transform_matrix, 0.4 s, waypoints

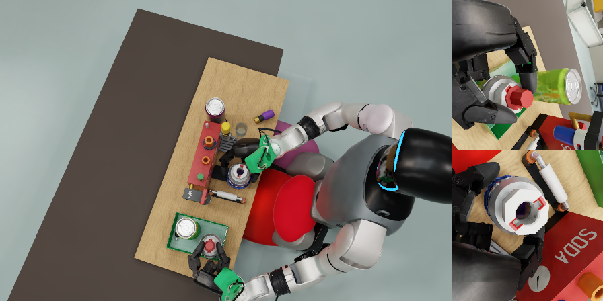R 297 44 73, -8 72 -69, 99 12 0, 75, tips -3 40 135, -6 127 129, -42 41 60. L 301 256 119, 32 -91 -27, -95 -32 -6, 30, tips 4 -66 130, 0 -104 126, -42 -41 59. Camera 259 236 1110, 9 -24 -97, -93 -36 0
right matrix: -0.087 0.993 -0.083 0.297 0.688 0.120 0.716 0.044 0.721 0.005 -0.693 0.073; gripper: 0.075; thumb: -0.003 0.040 0.135; index: -0.006 0.127 0.129; middle: -0.042 0.041 0.060
left matrix: 0.034 -0.947 0.320 0.301 -0.273 -0.317 -0.908 0.256 0.961 -0.056 -0.270 0.119; gripper: 0.030; thumb: 0.004 -0.066 0.130; index: 0.000 -0.104 0.126; middle: -0.042 -0.041 0.059

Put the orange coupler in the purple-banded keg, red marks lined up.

right matrix: -0.087 0.993 -0.082 0.299 0.688 0.119 0.716 0.032 0.721 0.006 -0.693 0.091; gripper: 0.081; thumb: -0.003 0.041 0.135; index: -0.005 0.126 0.129
left matrix: 0.033 -0.947 0.320 0.301 -0.275 -0.317 -0.908 0.256 0.961 -0.058 -0.271 0.120; gripper: 0.037; thumb: 0.004 -0.067 0.130
